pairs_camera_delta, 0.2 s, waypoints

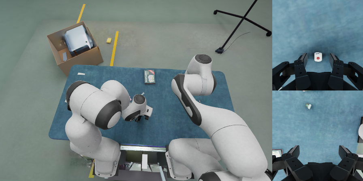R 298 18 903, 3 47 88, -1 88 -47, 85. L 27 207 1132, 3 48 88, -33 83 -44, 49. Camera 1122, -2 -47 -88

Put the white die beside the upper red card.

L: position x=+2 y=+0 z=+1 rotation rx=+0.2 ry=-0.5 rz=+0.3 grip=-41
